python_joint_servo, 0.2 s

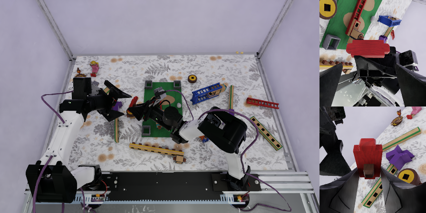R joints 54 114 49 72 -1 38, 290 141 161, 57 82 12, 69 -39 -61, 34. L joints -1 68 56 -39 35 -59, 280 174 201, 52 -58 -63, 45 -44 78, 90. Camera -169 11 944, 51 1 -86, 1 -100 -1
right.servo_j([0.941, 1.994, 0.855, 1.265, -0.020, 0.668])
right.gripper.move(0.034)
left.servo_j([-0.026, 1.181, 0.983, -0.673, 0.618, -1.034])
left.gripper.move(0.090)

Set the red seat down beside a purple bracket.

right.servo_j([0.943, 1.988, 0.855, 1.265, -0.014, 0.666])
right.gripper.move(0.000)
left.servo_j([-0.049, 1.174, 0.943, -0.621, 0.606, -1.067])
